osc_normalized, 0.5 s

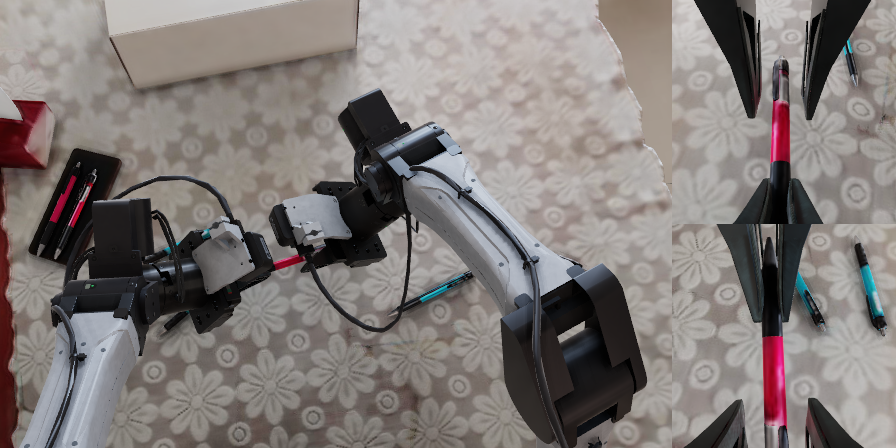R 343 22 119, -18 68 -71, 97 25 0, 31. L 327 82 128, 21 -74 -63, -96 -28 0, 10. Camera 99 18 951, 32 -4 -95, -14 -99 0

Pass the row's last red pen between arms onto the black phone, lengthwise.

[0.017, -0.129, 0.039, -0.014, 0.001, 0.011, 0.36, -0.001, 0.194, -0.079, -0.011, -0.020, 0.055, 1.00]
